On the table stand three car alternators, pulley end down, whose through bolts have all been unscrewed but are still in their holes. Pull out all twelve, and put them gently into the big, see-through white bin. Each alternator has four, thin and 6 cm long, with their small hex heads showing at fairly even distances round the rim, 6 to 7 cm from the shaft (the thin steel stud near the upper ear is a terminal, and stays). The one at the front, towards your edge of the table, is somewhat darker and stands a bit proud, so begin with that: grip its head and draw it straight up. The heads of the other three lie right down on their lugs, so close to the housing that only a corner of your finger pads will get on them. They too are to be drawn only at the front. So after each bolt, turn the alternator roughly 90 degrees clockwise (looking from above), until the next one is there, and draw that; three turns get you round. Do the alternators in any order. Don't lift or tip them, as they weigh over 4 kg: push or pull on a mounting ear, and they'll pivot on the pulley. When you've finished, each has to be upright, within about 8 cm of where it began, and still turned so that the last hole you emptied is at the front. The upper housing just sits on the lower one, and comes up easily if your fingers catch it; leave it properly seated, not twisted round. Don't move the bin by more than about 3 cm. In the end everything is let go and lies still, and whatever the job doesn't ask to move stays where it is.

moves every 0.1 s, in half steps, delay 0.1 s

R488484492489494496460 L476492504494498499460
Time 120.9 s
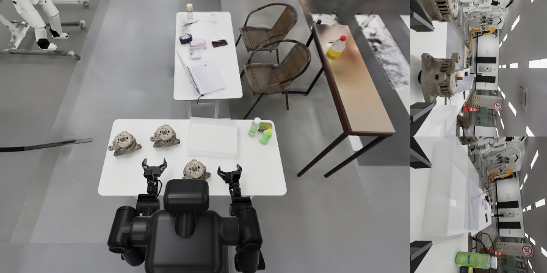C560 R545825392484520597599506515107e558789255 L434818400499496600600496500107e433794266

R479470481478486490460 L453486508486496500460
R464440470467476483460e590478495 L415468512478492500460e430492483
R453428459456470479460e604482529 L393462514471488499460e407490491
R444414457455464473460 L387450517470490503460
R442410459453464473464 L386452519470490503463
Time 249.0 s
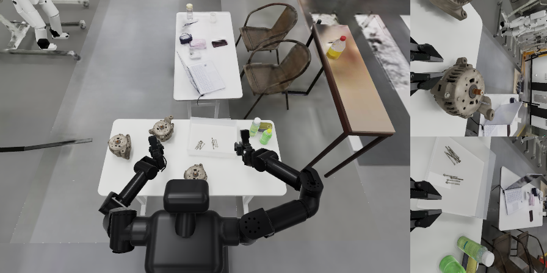C560 R559802413488571570599500516018e614725314 L435821430477550584597500526019e405782309

L559466549506502501500
L536490534
L515504516
L511498506
L508498501
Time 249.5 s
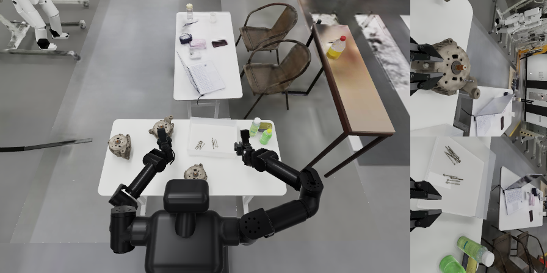C560 R559802413488571570599500516018e614725314 L442818437477547585597500526019e413781317

L506500501
L506500501
L504500501
L504498501
L504498499
L504500499
L504500499
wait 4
L496506499500506500500
L490514500500512500500
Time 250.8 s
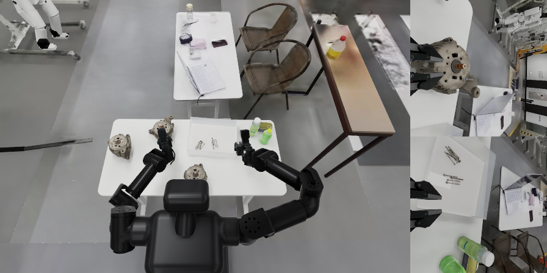C560 R559802413488571570599500516018e614725314 L443818437479547586597500524019e413781317

L484522499500508502500
L488524498
L495518497
L498510498
L500504500
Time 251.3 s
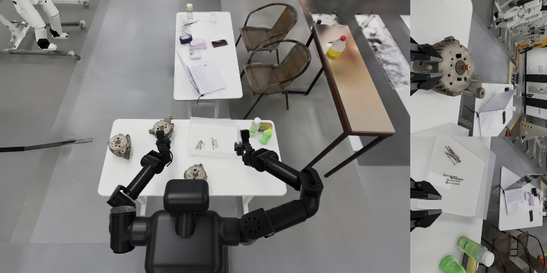C560 R559802413488571570599500516018e614725314 L441822437482547587598500520019e411781316

L500504500
L500504500500500500481
L500504498500500500481
L500506498498500500490
L500504498498500500492
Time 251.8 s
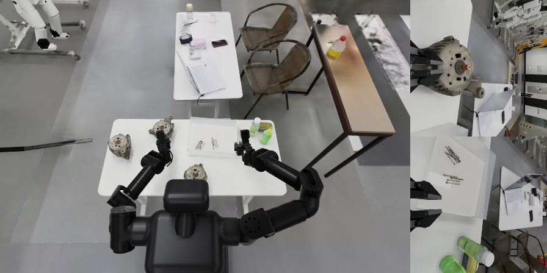C560 R559802413488571570599500516018e614725314 L441822437482546587598500520009e411781316

L500504498498500500492
L500504498498500500492
L500496498
L500486498
L500462498
L500444498
L498422502
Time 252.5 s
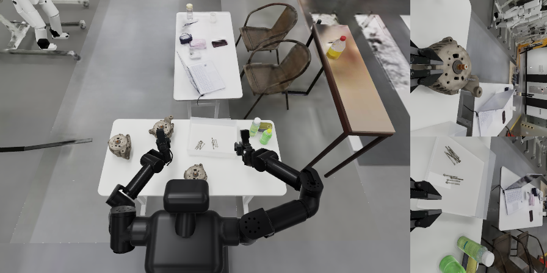C560 R559802413488571570599500516018e614725314 L442816437482548586598500520009e409780316

L496410503
L495438505
L495476505
L494500501
L494500501
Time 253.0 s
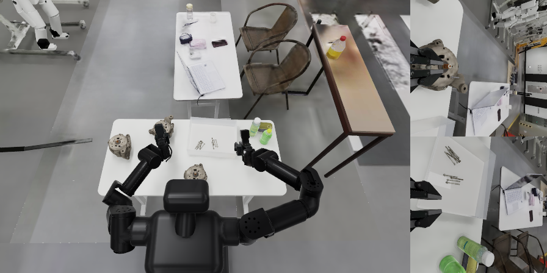C560 R559802413488571570599500516018e614725314 L442805437483547586598500520009e407778318

L494500501
L496500501
L496500501
L496500501
L496500501
L496498501
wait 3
L526500498496506501492
L554500495494514501492
L598498492490524500492
L626500487484532501492
L638496489484536501492
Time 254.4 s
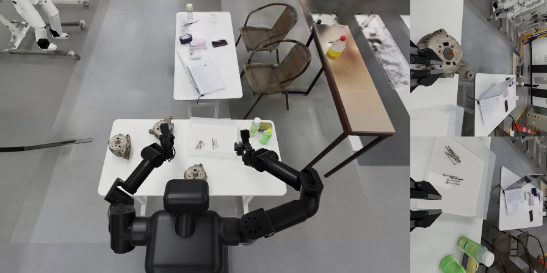C560 R559802413488571570599500516018e614725314 L454806435492553584600502508009e410776321

L634496489484534501492
L634508489484536501492
L634516489484538503492
L620544488482538503492
L614562489482538503492
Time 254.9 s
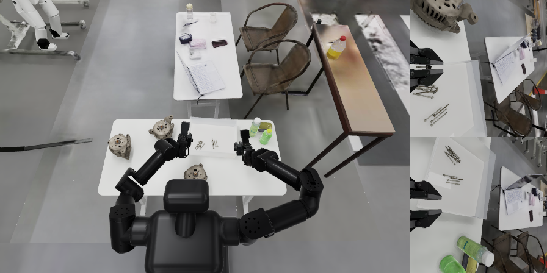C560 R559802413488571570599500516018e614725314 L490811432520567572596501472009e423771333

L584582492483532505492
L566584495484530503492
L535578504492516503492
L520568511
L515552506
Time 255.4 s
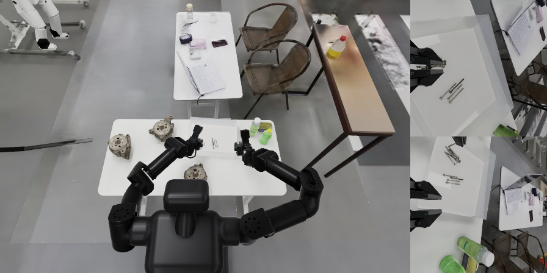C560 R559802413488571570599500516018e614725314 L503829432531574560589500454009e434765338

L510534500
L506514501e507492507
L506504499e501492506
hold
hold
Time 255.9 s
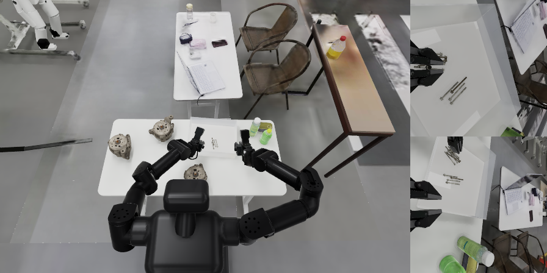C560 R559802413488571570599500516018e614725314 L506835433531574559589500454009e439764339

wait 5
L500500500500500500514
L500500500500500500511
L500496500500500500509
L500492500
L497466492
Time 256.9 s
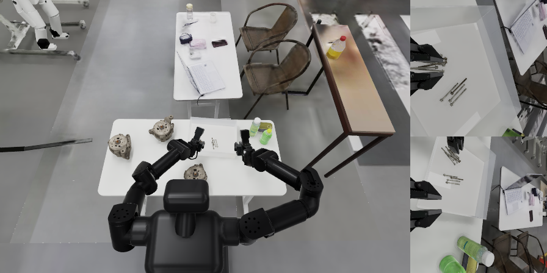C560 R559802413488571570599500516018e614725314 L505834433531574560589501454018e436765339

L494440487
L468430489506492497500e431502498
L444434491510484496500e420510485
L401468492518474497519
L381494492521466494519
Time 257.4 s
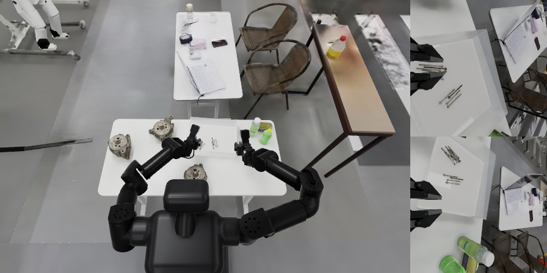C560 R559802413488571570599500516018e614725314 L496820431526570567593502462021e425766337

L367532484519464495513
L371544483519464495500
L373554481517466495500
L373554483517466495500
L378552484518468497500
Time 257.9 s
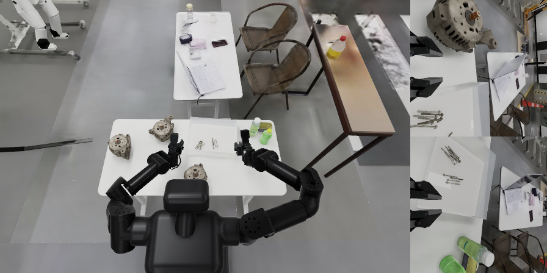C560 R559802413488571570599500516018e614725314 L463825430504553584600502494037e408776321

L386550485516470497500
L417540488510478498500e503524459
L444528491506484499500e507518472
L479514495501492496500
L497508496
